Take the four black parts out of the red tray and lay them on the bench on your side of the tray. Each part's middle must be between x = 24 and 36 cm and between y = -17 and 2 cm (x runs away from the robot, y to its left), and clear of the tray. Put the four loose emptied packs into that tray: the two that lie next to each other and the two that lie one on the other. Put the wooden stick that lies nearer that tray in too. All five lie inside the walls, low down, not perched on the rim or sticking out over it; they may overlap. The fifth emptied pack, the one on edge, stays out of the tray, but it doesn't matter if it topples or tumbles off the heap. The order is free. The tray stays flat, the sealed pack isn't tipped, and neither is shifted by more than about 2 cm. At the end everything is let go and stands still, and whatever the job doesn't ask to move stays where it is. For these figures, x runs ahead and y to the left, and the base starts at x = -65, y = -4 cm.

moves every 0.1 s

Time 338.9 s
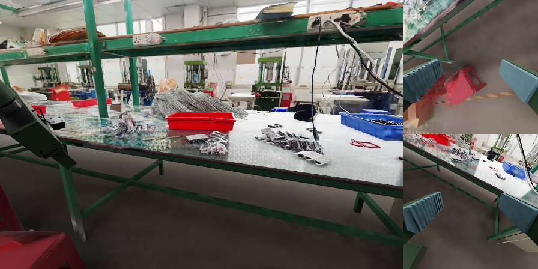C515 R617545288502537593595471509086e688557219 L409543356501582558576537446086e350539317 E500515

R500486500 L500480493493501500500 B500500498
R500469499 L499461486486502501500
R500466499 L500454484485502501500e514446487
R500466500 L500454484485502501500e513444481
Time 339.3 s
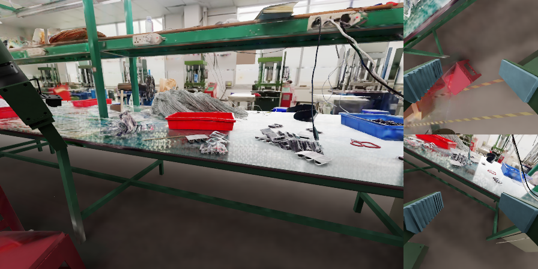C515 R617534288502538593595471510086e686550213 L410528351502592540573526437086e356523314 E500515

R500466500 L499452483485501501500
R500466499 L499452483485501501500
R500466499 L499454483485502501500e519437460
R500466499 L499453483485502501500e527433451
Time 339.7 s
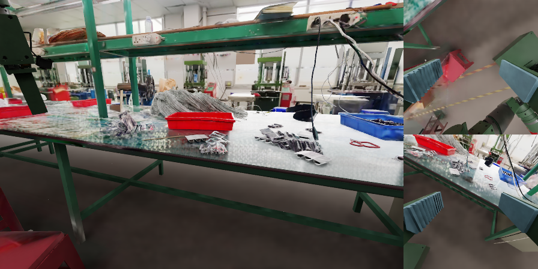C515 R618521288502538593595471510086e682541208 L410509344501599516570511430086e366499301 E500515

R500466499 L499452482485501501500
R499465499 L500452482485501501500
R499474500 L499463489492499501500
R499483500 L499467493e579463462
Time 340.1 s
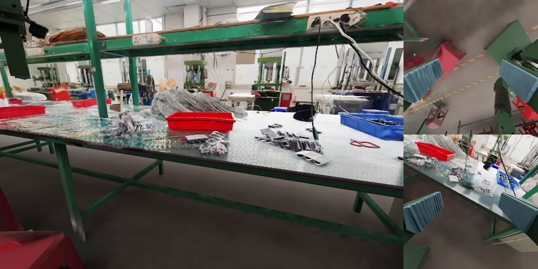C515 R617509289502538593595472510086e679533205 L410494340500600499568499427086e388476283 E500515

R500485499 L498470496e546473479
R500485498 L498473498e513477493
R499482498 L499477499
R499482499 L498479499
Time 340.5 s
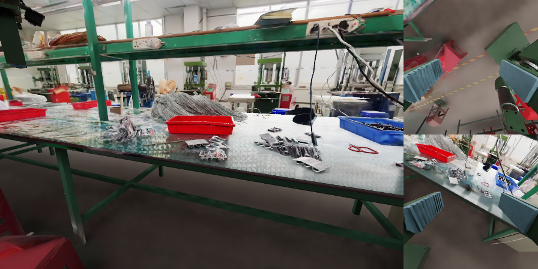C515 R619510289502538593595471510086e681533205 L412489339499600501569502428086e400471279 E500515

R500482499 L498480499
R500482499 L499480499
R499483499 L499480499e491481502
R499483499 L498480499e490481502
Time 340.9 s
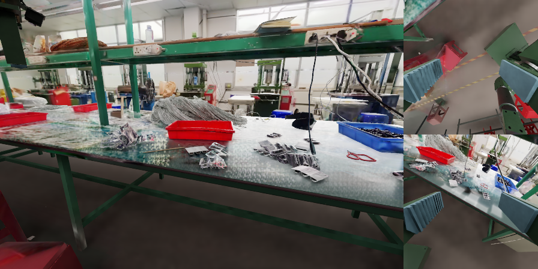C515 R618515289503538593595471509086e680537206 L412491342499600501568502427086e398474282 E500515

R500482499 L497480500
R500483499 L498480500
R499483498 L499480499
R499482498 L498480499
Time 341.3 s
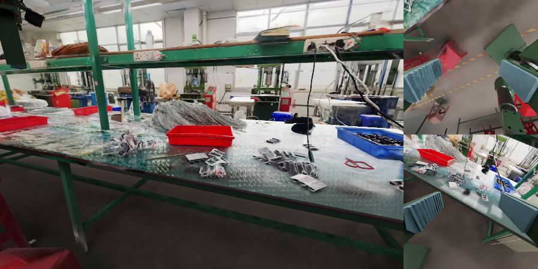C515 R617521288503538593595471509086e680542206 L410495340499600501569501427086e396477280 E500515

R500482499 L498480499
R500483499 L499480499
R499483499 L499480499
R499483499 L498480499e493481502
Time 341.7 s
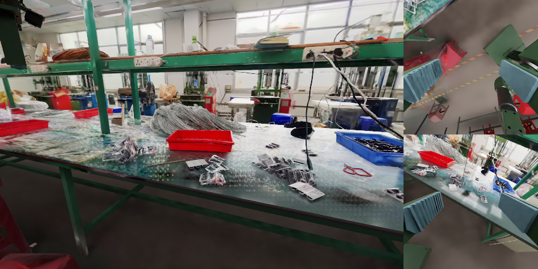C515 R618518288502538593595471510086e682538207 L411490338499600501569501428086e397472279 E500515

R500483499 L498480500e492481502
R500482499 L498479500
R500482499 L498480499
R500483499 L498480499
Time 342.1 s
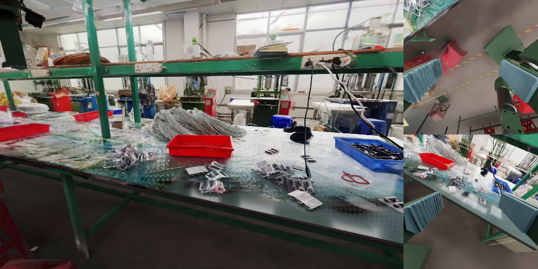C515 R620522290502538593595471510086e686542210 L413491339499600501569501428086e398473280 E500515

R499483499 L499480499
R499482499 L499480499
R500483499 L498480500
R500483499 L498480499
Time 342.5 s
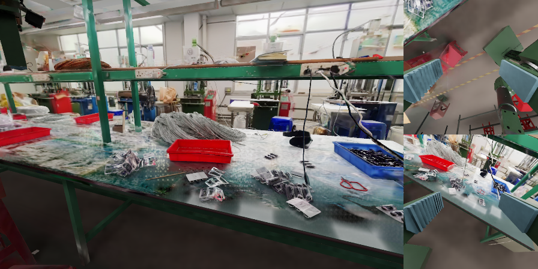C515 R621525292503538593595471509086e686544212 L414491345499600501569501427086e399474285 E500515

R499488499 L498488499
R499494499 L498496499
R500496499
R500496499
R500496499
R500496499
R499496499
R499496499
R500496499
R500497499
R499497499
R499496499
R500496499
R500496499
R500496500
R500496500
R499497499
R499496499
R500496499
R500496499
R500496499
R500496499
R499496499
R499497499
R500496499
R500496499 B505501495
R500496499 B510502491
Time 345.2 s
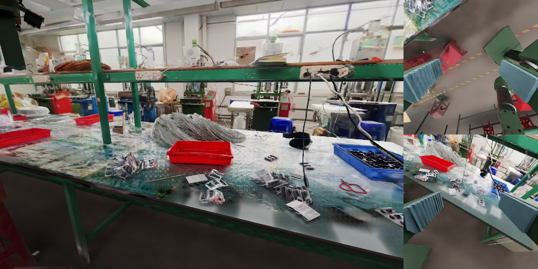C516 R618527287502538593595471509086e684545208 L411492339499600500569501428086e397474280 E500515

R500496499 B514503487
R499496499 B518504484
R499496499 B518504483
R500497500 B519504483
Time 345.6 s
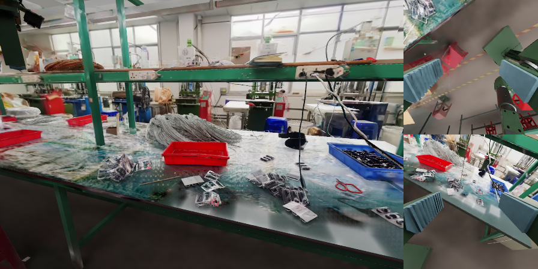C515 R619528289503538593595471509086e685546210 L413493342499600500569501427086e398475283 E500515

R500497499 B519504483
R500496499 B519504483
R500496499 B519505483
R500496499 B519505483
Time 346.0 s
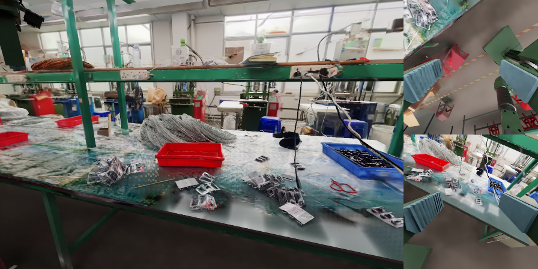C515 R619528287503538593595471509086e684546207 L412494340499600500569501427086e397476280 E500515

R499496499 B518505483
R499496499 B518504483
R500496499 B518504483
R500496500 B519504483
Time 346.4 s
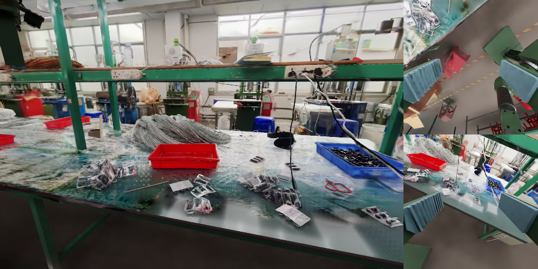C515 R619526288503538593595471509086e685544209 L413491341499600500569501427086e398473282 E500515

R500497500 B519504483
R499497499 B519504483
R499496499 B519504483
R500496499 B518505483
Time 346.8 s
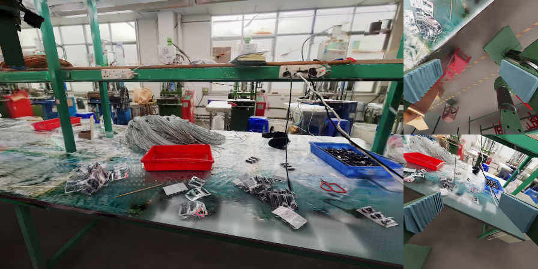C516 R624526291503538593595471509086e689544211 L417491343499600500569501427086e402473284 E500515

R500496499 B518505483
R500496499 B518505483
R500496499 B519504483
R499496499 B519504483
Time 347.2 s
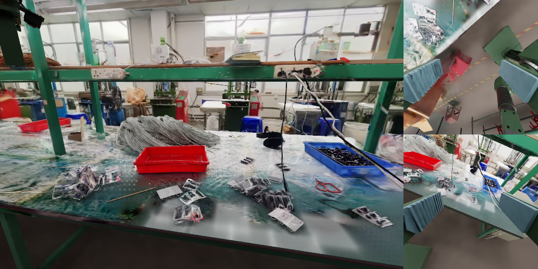C515 R618527288503538593595471508086e683545208 L412492341499600500568501427086e397474282 E500515

R499496499 B519504483
R500496499 B519504483
R500496499 B518504483
R500497499 B518505483
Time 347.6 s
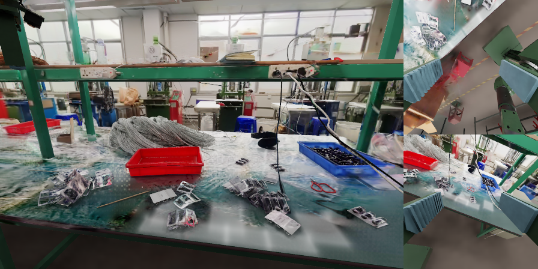C516 R620528292503538593595471509086e685546213 L413493344499600500569501427086e398475285 E500515

R500497499 B518505483
R499496500 B518505483
R499496499 B519504483
R500496499 B519504483
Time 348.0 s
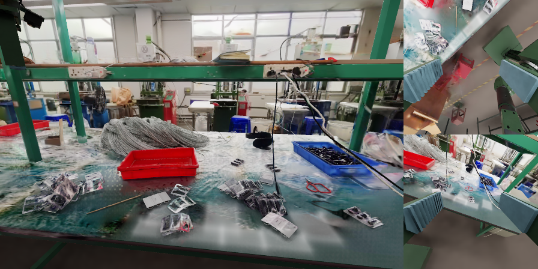C516 R617529286503538593595471509086e682547206 L410494339499600500568501427086e395476279 E500515

R500496499 B519504483
R500496499 B519504483
R500496499 B519504482
R499496499 B519504482
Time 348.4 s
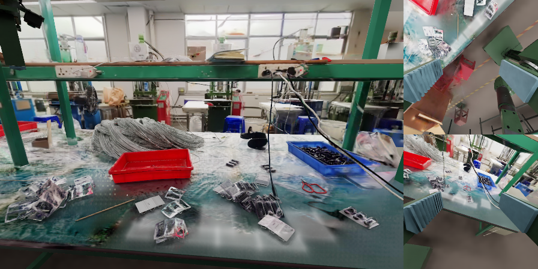C516 R619528288503538593595471509086e684546208 L412493340499600500569501427086e397475281 E500515

R499496499 B519503483
R500497500 B519503483
R500497500 B518503483
R500496499 B518503483
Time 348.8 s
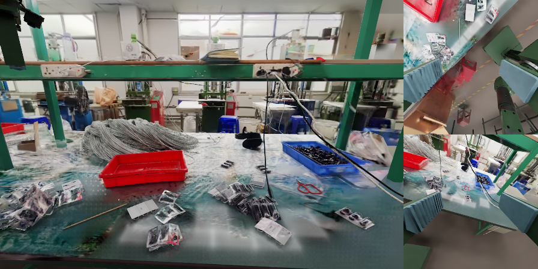C515 R618526286503538593595471508086e684544207 L412491340499600500568501427086e397473281 E500515

R500496499 B518503483
R499496499 B519503483
R499496499 B519503483
R500496499 B519503483
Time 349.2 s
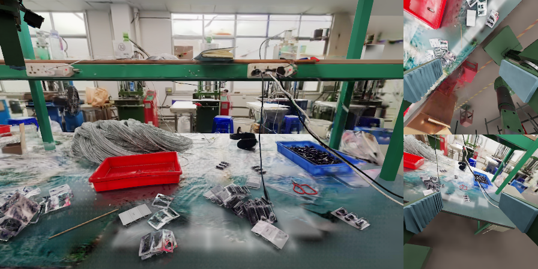C516 R619527286503538593595471508086e684545207 L412492339499600500568501427086e397474280 E500515

R500496499 B519503483
R500496499 B519503483
R500496499 B519503483
R499497499 B519503483
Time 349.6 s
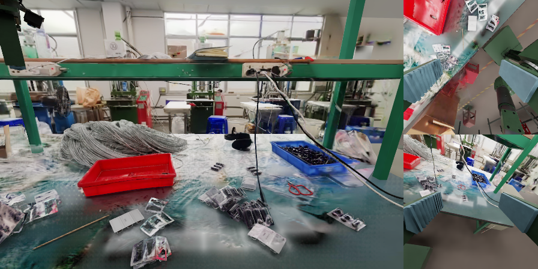C515 R622526284503538593595471509086e688544205 L416491337499600500569501427086e401473278 E500515

R499497499 B519503483
R500496499 B519503483
R500496499 B519503483
R500496500 B519503482
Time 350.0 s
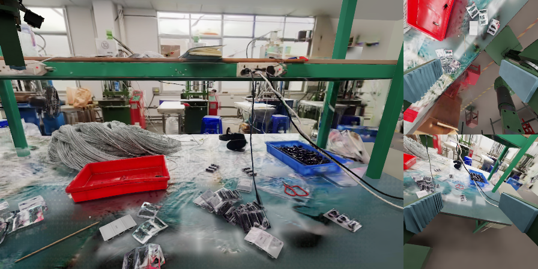C515 R619527287503538593595471509086e684545208 L412492340499600500569501427086e397474281 E500515

R500496500 B519503483
R499496499 B519503483
R499496499 B519503483
R500497499 B519503483
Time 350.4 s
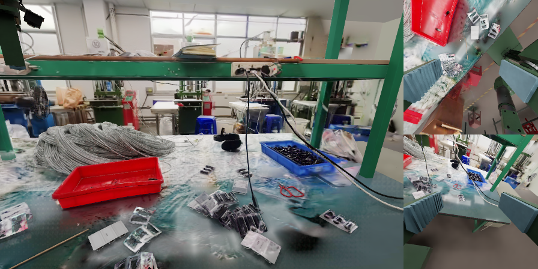C515 R620528288503538593595471508086e686546209 L414493341499600500568501427086e399475282 E500515

R500497499 B519503483
R499496499 B519503482
R500496499 B519503483
R500496499 B519503483
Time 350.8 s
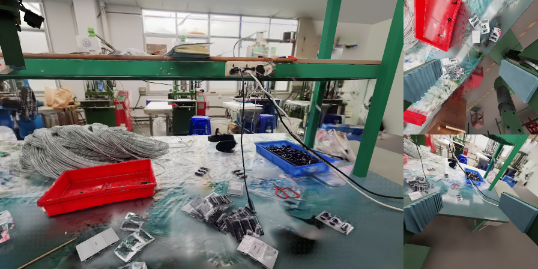C515 R620526289502538593595471509086e686545210 L413492340499600500569501428086e398474281 E500515

R499496499 B519504483
R500496499 B519504483
R500496499 B519504483
R499496499 B519503483
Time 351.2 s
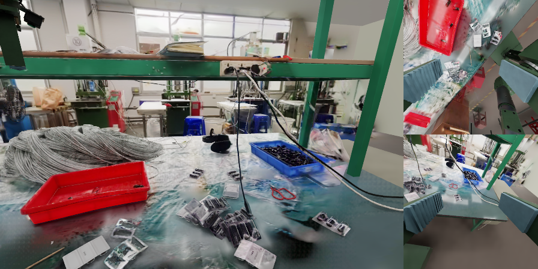C515 R618526288502538593595471509086e684545209 L411492339499600500569501428086e396474280 E500515

R500497499 B519503483
R500497499 B519503483
R499496499 B519503482
R499496499 B519503482
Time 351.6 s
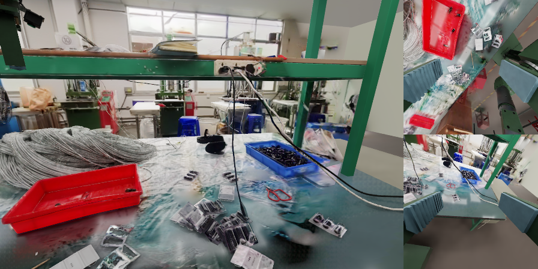C515 R619525289503538593595471508086e684544209 L412491342499600500568501427086e397473283 E500515

R500496500 B519503483
R500496500 B519503483
R500496499 B519503483
R500496499 B519503483
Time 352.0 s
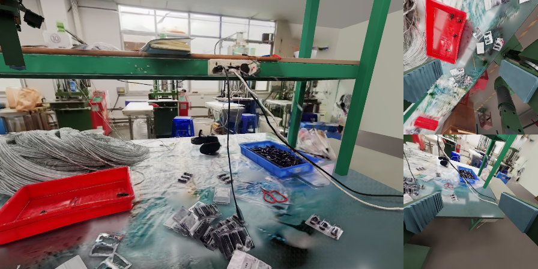C515 R618527284504538592596471508086e682546204 L412493339499600500568501427086e396475280 E500515

R499496499 B519503483
R499496499 B518503483
R500496499 B518504483
R500497499 B519504483
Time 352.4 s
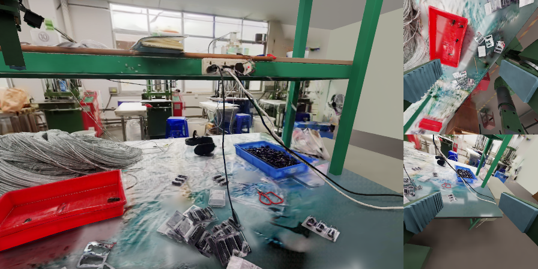C515 R618526287504538592596471507086e682545206 L412492343499600500567501426086e396474284 E500515

R500497499 B519504483
R500496499 B514502487
R499496499 B509501492
R499496499
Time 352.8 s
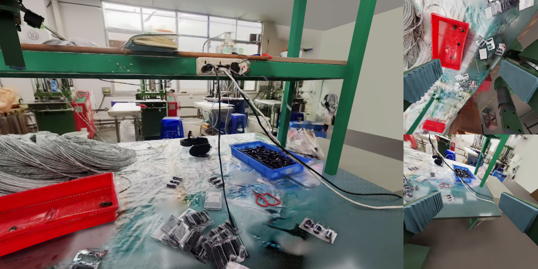C516 R618526286503538593595471509086e683545207 L411492339499600500568501427086e396474280 E500515

R500497500
R500497500
R500498499
R500498499
R500498500 E745630
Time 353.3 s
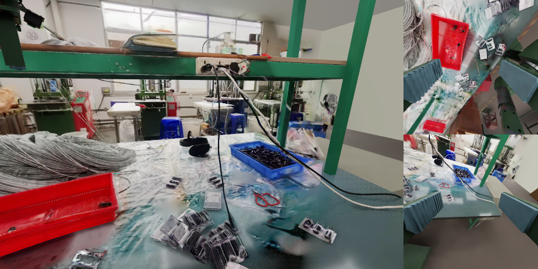C515 R619528286503538593595471509086e684546207 L412493339499600500569501427086e397475280 E506519

R500497500 E745630
R499497499 E698584
R499498499 E628522
R500498500 E556502
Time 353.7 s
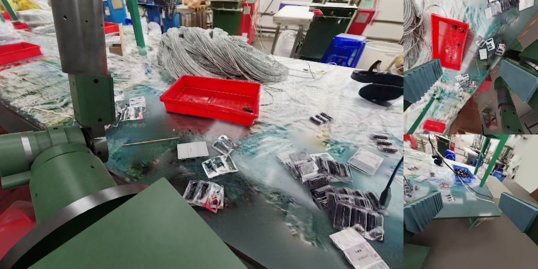C541 R619520187569538562572471437086e606538084 L515485373500600501494501400086e461467343 E547541

R500497500 E512501
R500497500
R499498500
R499498500 L501501500e500500501
R500498500 L504507502499499501500e500501504
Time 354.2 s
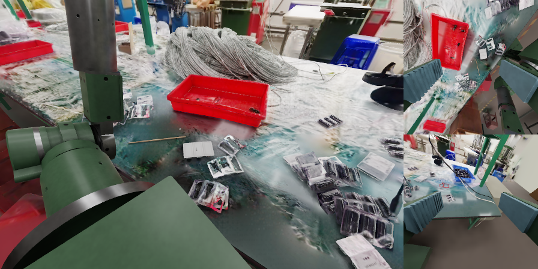C541 R616520182572538559569471434086e600538080 L520486372499600501491501400086e466468345 E549541

R500498499 L508516503499497503500e502503508
R499497499 L512524504499496505500e503505512
R499497500 L514531504499495506500e504507516
R500498500 L515539503499494506500e502509519
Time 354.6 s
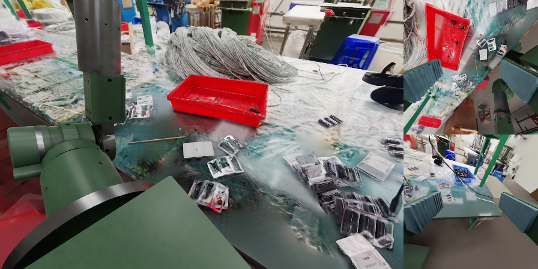C541 R616520182572538559569471434086e600538080 L524495373493600499497499400086e467470349 E549541

R500498500 L515545501500494507500e502511521
R499497500 L515549498501494507500e504513523
R499497500 L515553495501495507500e505516525
R500498500 L512556492502495507500e506518527
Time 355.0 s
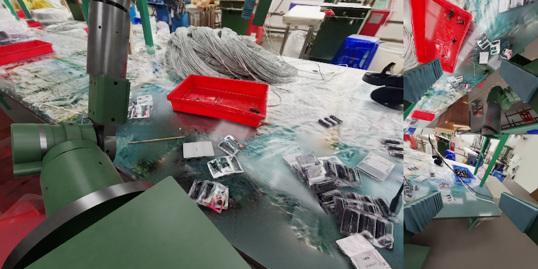C541 R616520182572538559569471434086e600538080 L532520372482598500508501400086e469477360 E549541

R500498500 L510558489503495505500e504520528
R499497500 L508558485503496504500e503521528
R499497500 L504557481503496502500e504523527
R500498499 L501556477503497500500e502524528
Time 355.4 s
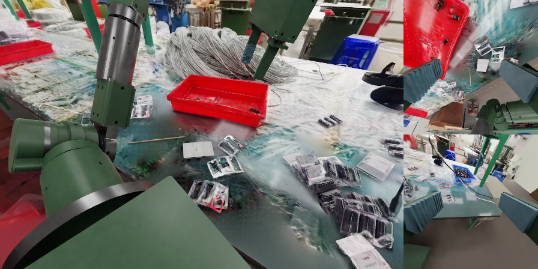C541 R616520182572538559569471434086e600538080 L534545364477597503515507401086e470486372 E549541

R500498499 L498554475503497499500e502525526
R499497500 L495550473503497497500e501526525
R499497500 L492546471502498496500e500526524
R500498500 L490542470501498495500e500526522
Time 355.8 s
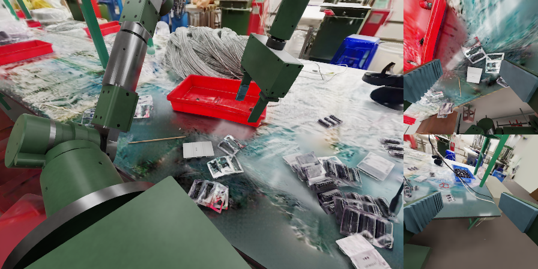C541 R616520182572538559569471434086e600538080 L532567352482598506521510403086e471497383 E549541

R500498500 L488538471500498494500e498526521
R499498500 L487533472499498493500e497525519
R499497500 L486529473498498493500e497523517
R500497500 L486525475498498494500e497521514
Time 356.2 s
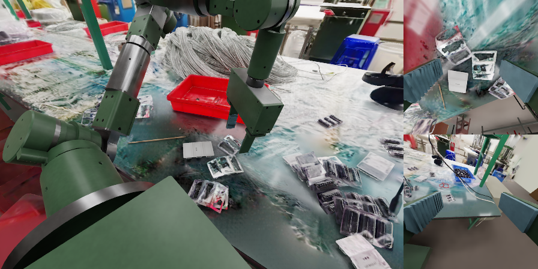C541 R616520182572538559569471434086e600538080 L526581340492600504525506403086e470507391 E549541

R500498500 L487520478498498494500e498518512
R499498499 L488516481497498495500e497515510
R499497499 L490512485498499496500e497512508
R500497500 L493509490498499497500e498509505
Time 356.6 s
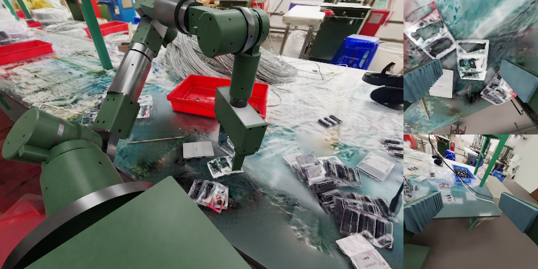C541 R616520182572538559569471434086e600538080 L521587332499600501528501404086e469514394 E549541

R500498500 L496505494e498505503
R499498500 L499501498e500501501
R499497500
R500497500
R500498500
R499498500
R499497499
R500497499
R500498500
R499498500
R499497500
R500498500
R500498500
R499498500
R499498500
R499497500
R500497499
R500498499
R499498500
R499497500
R500497500
R500498500
R499498500
R499498500
R500498500
R500497500
R500497499
L500503501500499500494
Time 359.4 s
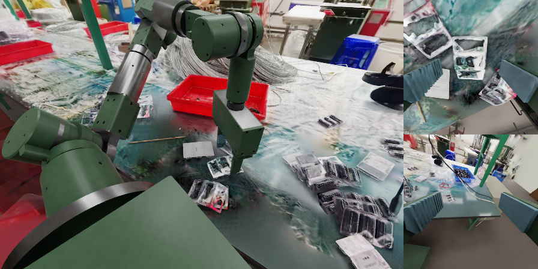C541 R616520182572538559569471434086e600538080 L520588331500600500529500404083e468515395 E549541

L501506502500499499494
L501506502
L501505501501499500500
L501505501
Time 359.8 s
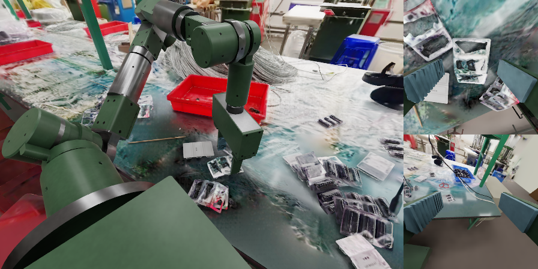C541 R616520182572537559569471434086e600538080 L521591332501600501530500405080e468516396 E549541

L501502501
L500502500
L500504500
L500504500
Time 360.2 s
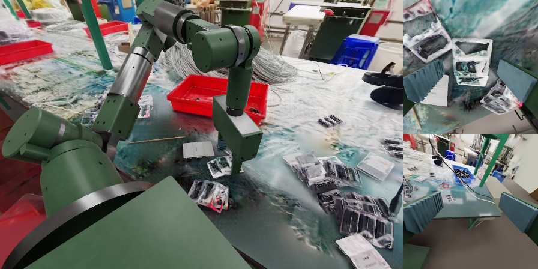C541 R616520182572537559569471434086e600538080 L521592332501600501530500405080e469517396 E549541

L500503500
L500503500
L500502500
L500502500
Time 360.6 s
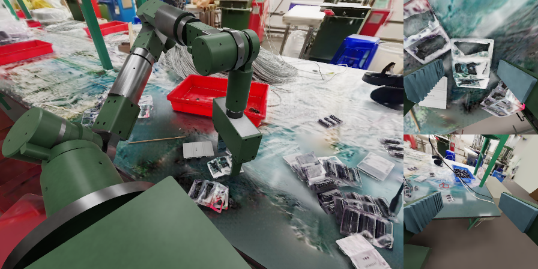C541 R616520182572537559569471434086e600538080 L521594332501600501530500405080e469518396 E549541

L500502500
L500502500
L500502500
L500502500
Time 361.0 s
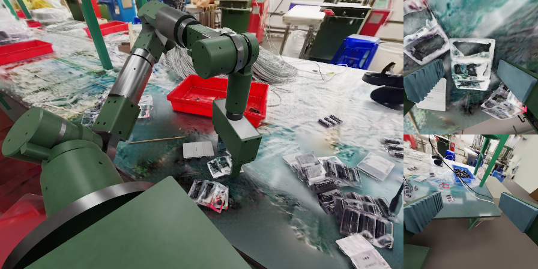C541 R616520182572537559569471434086e600538080 L521595332501600501530500405080e469518397 E549541

L500502500
hold
L500501500
L500502500
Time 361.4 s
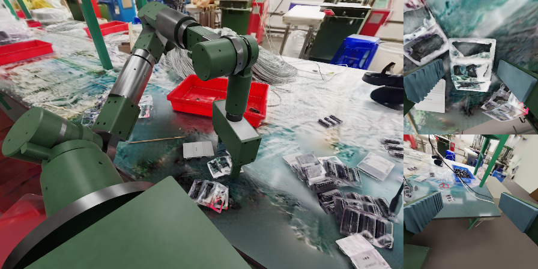C541 R616520182572537559569471434086e600538080 L521596332501600501530500405080e469519397 E549541

L500502500
L500502500
hold
hold
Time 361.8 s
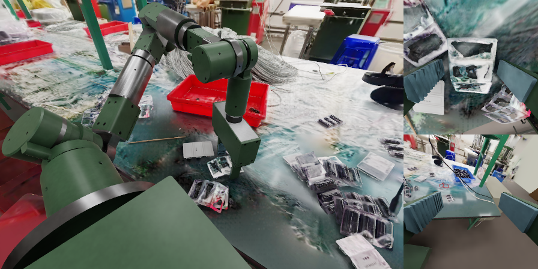C541 R616520182572537559569471434086e600538080 L521597332501600500530500405080e470519397 E549541

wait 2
L500500500499499500500
L500501500
L500502500
L500501500500499501500
L500501500
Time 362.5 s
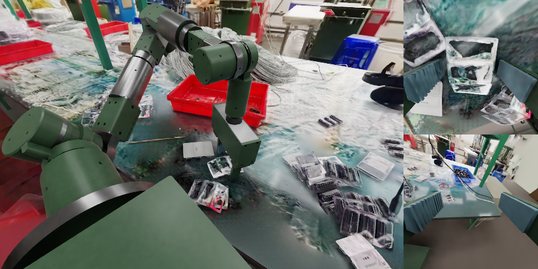C541 R616520182572537559569471434086e600538080 L521598332500600500531500405080e470520397 E549541

L500502500
L500502500
hold
L500501500
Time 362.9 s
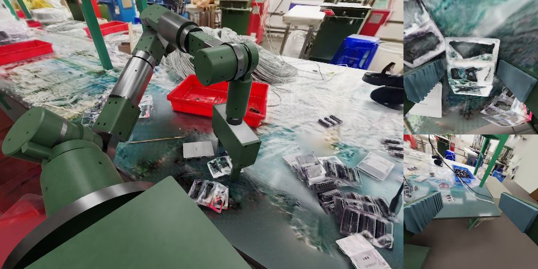C541 R616520182572537559569471434086e600538080 L521598332500600500532500405080e470520397 E549541

L500502500
L500502500
L500501500
L500501500
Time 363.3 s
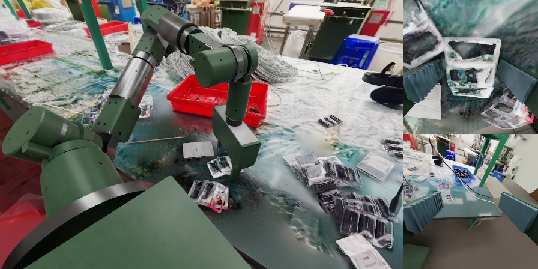C541 R616520182572537559569471434086e600538080 L521599332500600500532500405080e470521397 E549541

L500502500
L500500500
L500500500
L499500500
L500498500
L500498500
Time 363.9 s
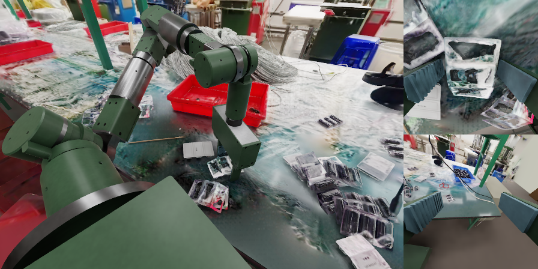C541 R616520182572537559569471434086e600538080 L521599332500600500532500405080e470521397 E549541

hold
L499499500
L499498499
L499499499500501500460
